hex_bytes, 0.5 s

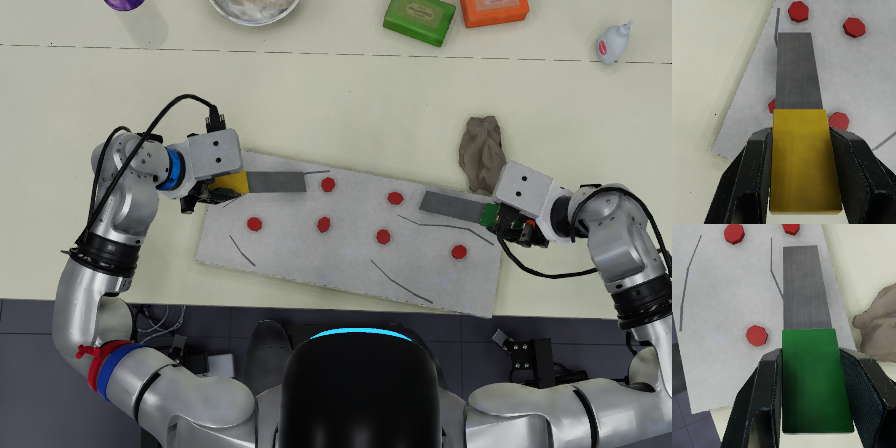R 212 825 177, -53 83 18, 40 6 92, 31. L -136 817 222, 55 83 9, 19 -1 -98, 31. Camera 921, 0 98 20, 100 0 0

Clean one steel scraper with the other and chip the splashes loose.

8947BE9617F880D7FBFFF87E86A96A7F380980FFFF
